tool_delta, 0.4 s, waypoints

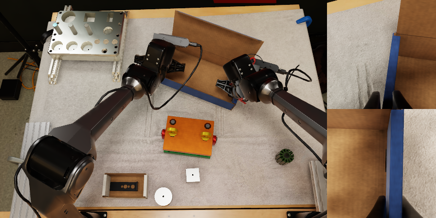R 180 805 379, 9 92 39, 94 5 -33, 10. L -50 744 472, 8 69 72, 98 9 -19, 11. Camera 853, -6 93 37, 100 7 0

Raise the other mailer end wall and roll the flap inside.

R474490501501495484490 L557507526497515489489
